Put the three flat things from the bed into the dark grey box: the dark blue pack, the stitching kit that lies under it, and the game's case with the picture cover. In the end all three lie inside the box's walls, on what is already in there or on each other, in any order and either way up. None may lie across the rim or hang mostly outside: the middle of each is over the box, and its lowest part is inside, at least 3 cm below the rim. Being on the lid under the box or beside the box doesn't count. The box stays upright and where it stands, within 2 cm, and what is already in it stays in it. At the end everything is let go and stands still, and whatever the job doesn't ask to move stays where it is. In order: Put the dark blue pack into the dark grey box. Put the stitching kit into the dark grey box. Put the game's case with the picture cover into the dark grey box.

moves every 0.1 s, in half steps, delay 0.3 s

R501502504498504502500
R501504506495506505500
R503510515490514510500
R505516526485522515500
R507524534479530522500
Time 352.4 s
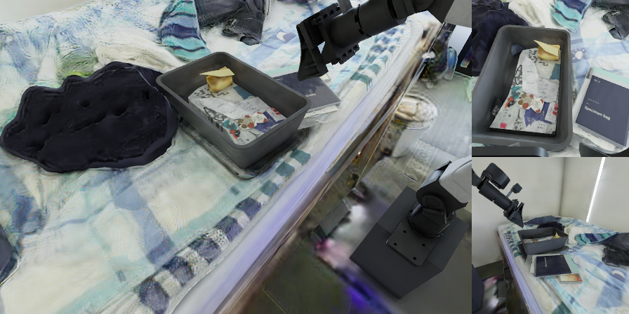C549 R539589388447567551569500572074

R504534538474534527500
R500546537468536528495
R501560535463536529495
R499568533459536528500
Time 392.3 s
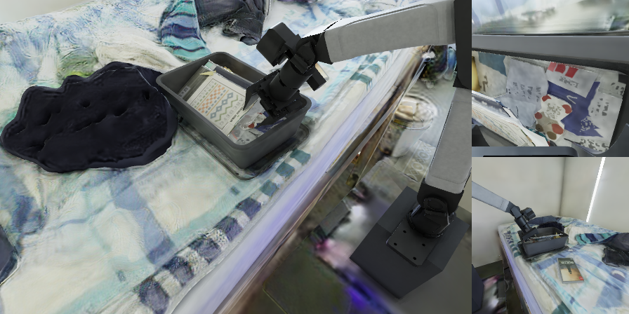C549 R510626391471589535559545433054

R498460500505498505500
R498436500509500508500
R501402506516500513500
R501370513523502519500
R509356535530504525492
R518362553531506527492
R534402571528506520495
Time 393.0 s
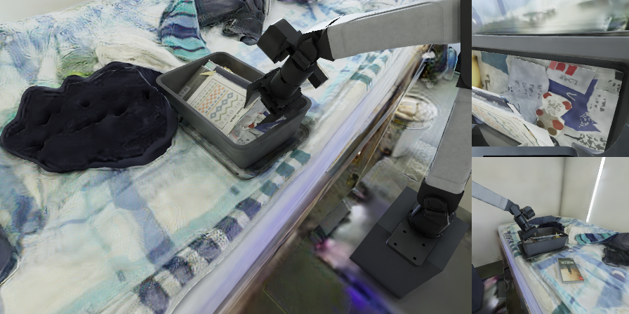C549 R510622391470589535559546434054

R540434582525504516500
R533452576524500513500
R527458575522496513500
R525466575520494512500
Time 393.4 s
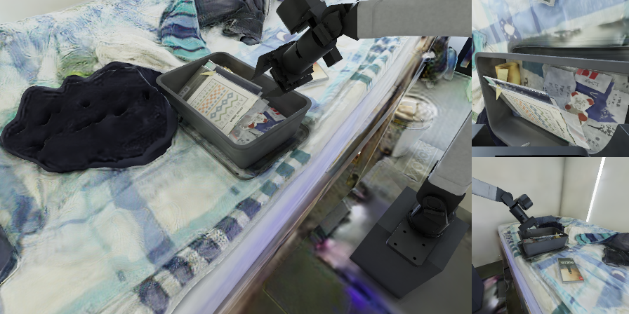C549 R514607398464581545550558436044

R528472579520494510500
R516476562519492508500
R513484566517492508500
R514488572517492508500
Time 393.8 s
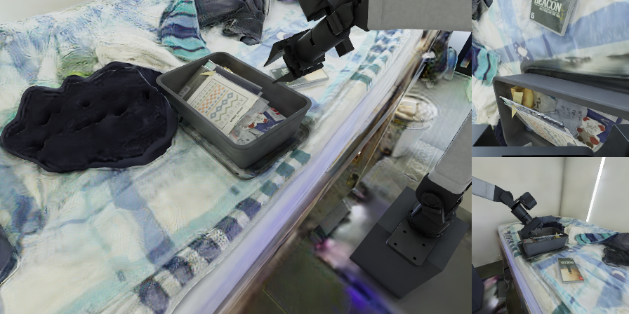C549 R522604410463578550545563436043

R519488584517492508500
R518486571517494506500
R516488569519494506500
R516492569519492506500
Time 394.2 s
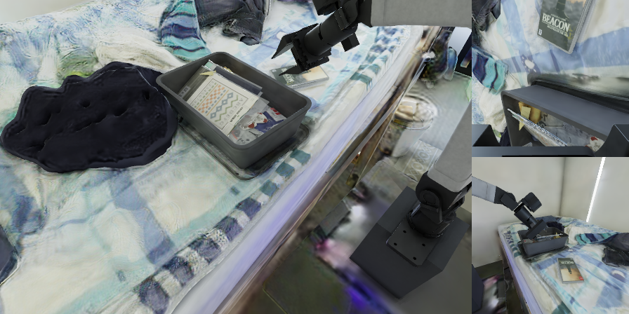C549 R528606420461576552543565437043

R522500582519492506500
R516496569517494506500
R520502570518496504500
R518502569520494504500
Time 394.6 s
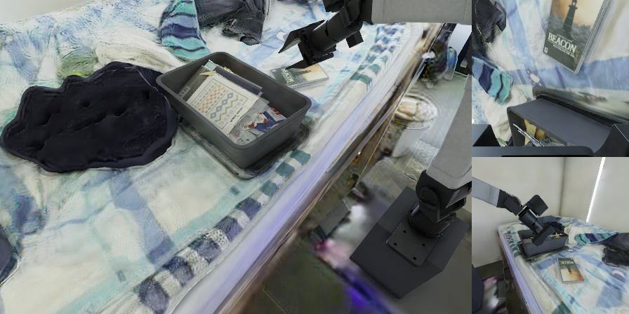C549 R532607428460574554541567438043

R521508584522494504500
R516504569520494504500
R522506570520496504500
R522506572520494504500
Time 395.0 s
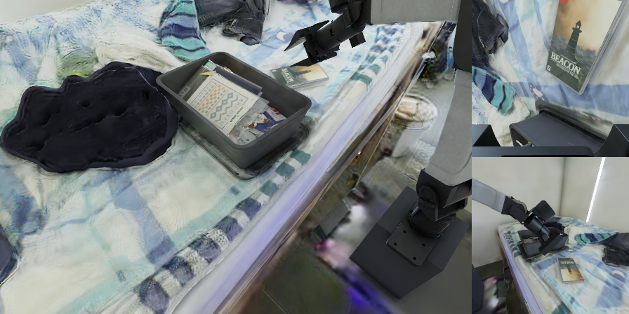C549 R537611437459573555539569439043

R523508585522494504500
R520504572520496502500
R523508568518496502500
R522510570520494502500
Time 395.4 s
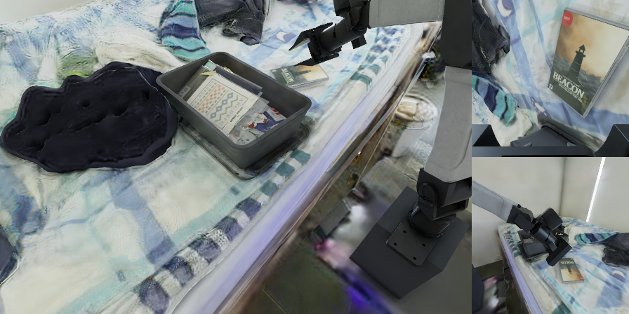C549 R542616447458571557537571440043

R524512581520494502500
R525510568518496502500
R524508560516496501500
R516502550516496499500
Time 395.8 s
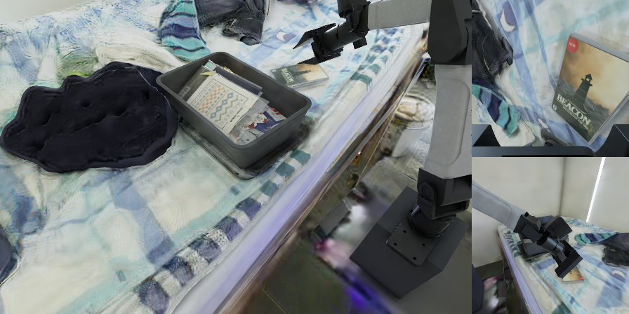C549 R546620456457569559535573441043

R510500549518494500500
R511500545516496499500
R510502541516496499500
R511500537515496499500
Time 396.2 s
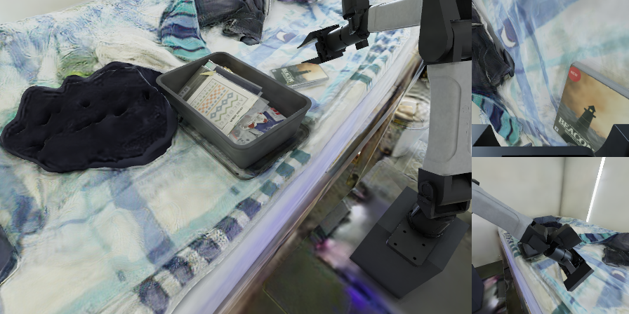C549 R551624464457567561534574442043

R510498533515496499500
R508496532515496499500
R508498532515496499500
R508498532515496497500
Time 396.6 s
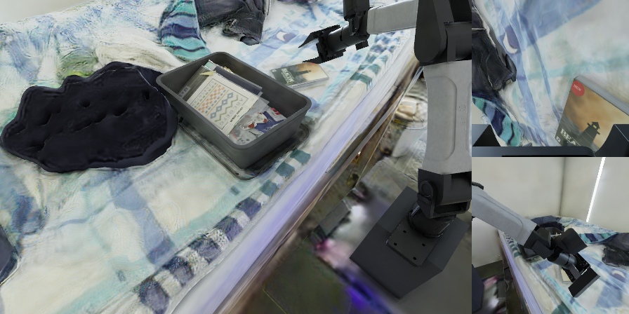C549 R553626467457566562533575443043

R506498528513496497500
R505496524513496497500
R502494519513496499500
R501494516511496498500
